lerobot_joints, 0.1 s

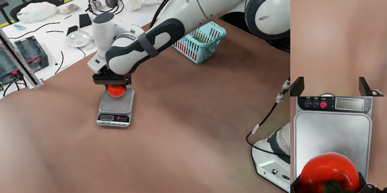R joints 6 40 20 -93 -16 131 -107, 635 -257 71, 0 1 -100, 69 73 1, 80. L joints -3 -4 5 -93 -1 84 -9, 504 547 469, -9 -4 -100, 19 -98 2, 88. Camera 149 -3 739, 44 -39 -81, -67 -75 -1
{"right_j1.pos": 5.5, "right_j2.pos": 39.9, "right_j3.pos": 19.9, "right_j4.pos": -93.4, "right_j5.pos": -15.5, "right_j6.pos": 130.7, "right_j7.pos": -106.7, "right_grip.pos": 91, "left_j1.pos": -2.8, "left_j2.pos": -4.1, "left_j3.pos": 4.6, "left_j4.pos": -92.9, "left_j5.pos": -1.3, "left_j6.pos": 83.5, "left_j7.pos": -8.8, "left_grip.pos": 100}

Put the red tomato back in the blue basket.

{"right_j1.pos": 5.0, "right_j2.pos": 35.2, "right_j3.pos": 20.5, "right_j4.pos": -93.6, "right_j5.pos": -14.3, "right_j6.pos": 125.8, "right_j7.pos": -106.2, "right_grip.pos": 45, "left_j1.pos": -2.8, "left_j2.pos": -4.1, "left_j3.pos": 4.6, "left_j4.pos": -92.9, "left_j5.pos": -1.3, "left_j6.pos": 83.5, "left_j7.pos": -8.8, "left_grip.pos": 100}
